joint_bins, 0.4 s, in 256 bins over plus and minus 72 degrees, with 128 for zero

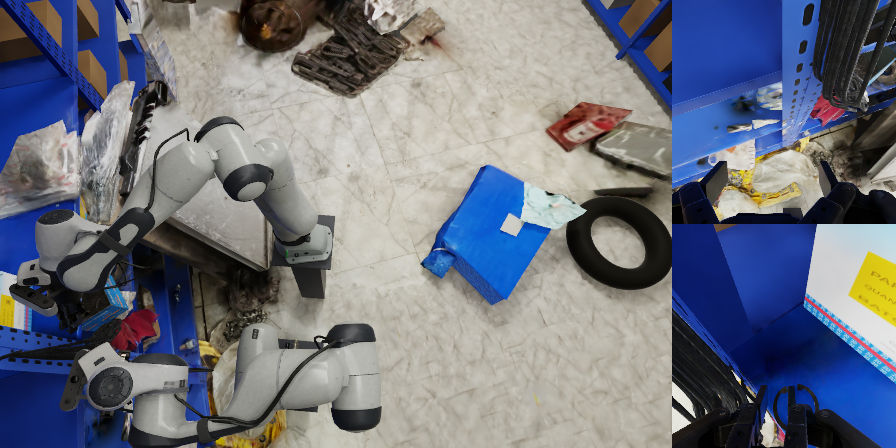R joints 54 -1 -20 -118 39 144 -63, 521 174 373, 22 59 -77, 94 -34 0, 23. L joints 4 -64 5 -162 1 124 7, 345 299 380, 45 -1 -89, 0 -100 2, 87. Camera -212 270 1443, 3 -39 -92, -100 -8 0

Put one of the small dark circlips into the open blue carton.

128 128 128 128 127 128 129 1 128 128 128 128 128 128 128 254
